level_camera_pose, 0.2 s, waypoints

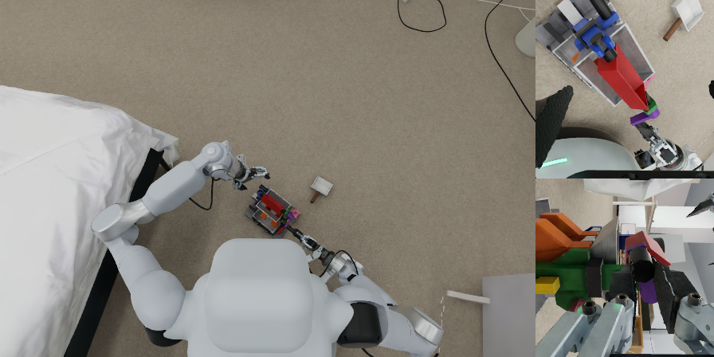R 99 1310 253, -78 0 63, 0 -100 1, 17. L -35 1183 406, 43 90 2, 87 -42 27, 101. Camera 1495, 0 94 34, 100 0 0
R525827313422500563500400501017 L491796352543590502587458527101

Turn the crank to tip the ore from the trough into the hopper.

R525826313423500563500400501004
